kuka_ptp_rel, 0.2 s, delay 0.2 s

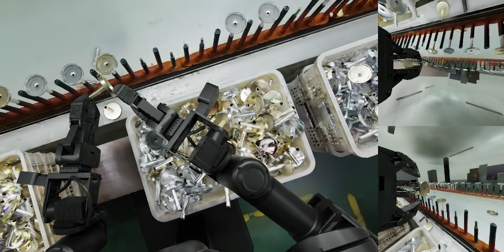R joints 22 -25 23 -137 -106 2 -27, 383 1 301, 75 61 -25, -25 -9 -96, 81. L joints 31 20 -24 -139 96 -16 19, 400 78 291, 93 -30 -21, 25 8 97, 13. Camera 200 -118 827, 11 -3 -99, -31 -95 -1

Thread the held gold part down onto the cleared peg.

R: PTP_REL {A1 -2.00, A2 0.70, A3 0.29, A4 1.84, A5 -1.05, A6 0.49, A7 -0.04}
R: GRIP(82.0)
L: GRIP(0.0)
